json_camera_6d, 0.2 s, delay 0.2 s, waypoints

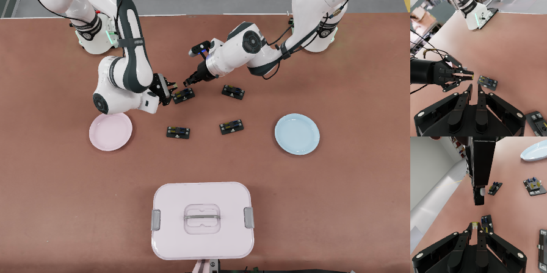R -133 -207 1060, 54 -32 78, 35 93 14, 16. L -67 -216 1022, -59 16 79, 64 -51 58, 18. Camera 1034, -2 -35 -94
{"right": {"position": [-0.133, -0.207, 1.060], "rotation": [0.768, -0.199, -0.609, 0.348, 0.928, 0.136], "gripper": 0.016}, "left": {"position": [-0.067, -0.216, 1.022], "rotation": [-0.498, -0.845, -0.195, 0.637, -0.509, 0.579], "gripper": 0.018}}

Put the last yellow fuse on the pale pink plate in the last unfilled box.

{"right": {"position": [-0.121, -0.185, 1.048], "rotation": [0.553, -0.411, -0.725, 0.591, 0.807, -0.007], "gripper": 0.000}, "left": {"position": [-0.083, -0.213, 1.025], "rotation": [-0.513, -0.834, -0.202, 0.629, -0.526, 0.573], "gripper": 0.018}}
